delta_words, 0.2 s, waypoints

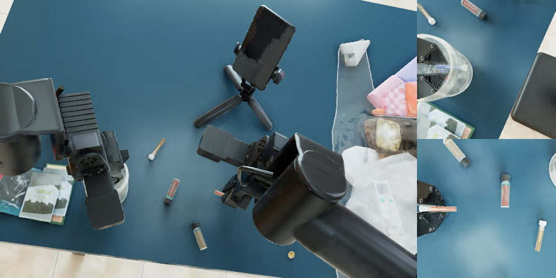R 177 842 254, -16 99 5, 33 1 94, 7. L -62 816 266, 10 99 4, -94 10 -31, 12. Camera 868, 14 90 40, 99 -16 0

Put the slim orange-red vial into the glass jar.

R right 2 up 22 away 10 tipaway 4 ccw 6 tipright 4 close 7 L left 1 up 45 away 2 tipaway 0 close 1
